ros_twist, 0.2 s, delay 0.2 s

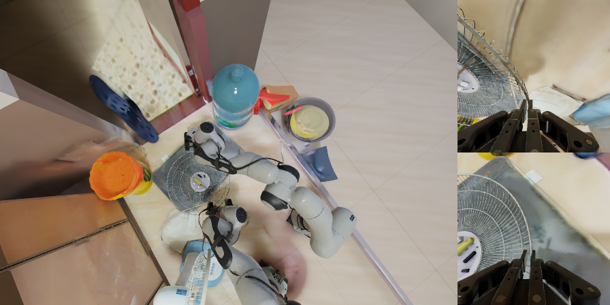R 831 -160 59, 18 35 -92, 69 -71 -14, 11. L 519 104 81, 37 42 -83, -82 57 -7, 7. Camera 528 -131 1191, 10 -14 -99, -81 -59 0

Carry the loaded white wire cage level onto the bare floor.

right_twist: {linear: {x: -0.045, y: -0.023, z: 0.064}, angular: {x: 0.07, y: -0.13, z: -0.05}}
right_gripper: {position: 0.000}
left_twist: {linear: {x: -0.032, y: -0.007, z: 0.039}, angular: {x: 0.07, y: -0.12, z: -0.06}}
left_gripper: {position: 0.000}
